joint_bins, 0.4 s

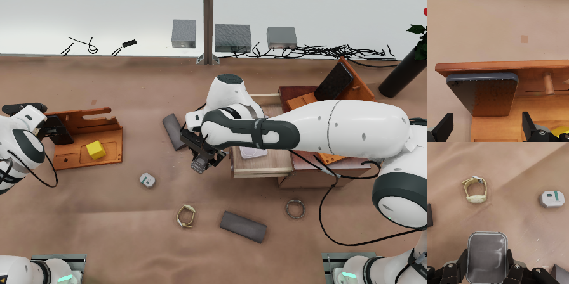R joints 37 30 14 -98 19 126 -107, 371 24 148, -31 24 -92, 59 81 2, 52. L joints 6 3 -7 -156 -40 188 33, 505 592 129, 49 6 -87, 12 -99 0, 88. Camera 14 7 1021, 45 -3 -89, -1 -100 2

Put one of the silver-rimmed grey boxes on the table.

132 153 131 152 118 119 106 34 128 128 128 128 128 128 128 255
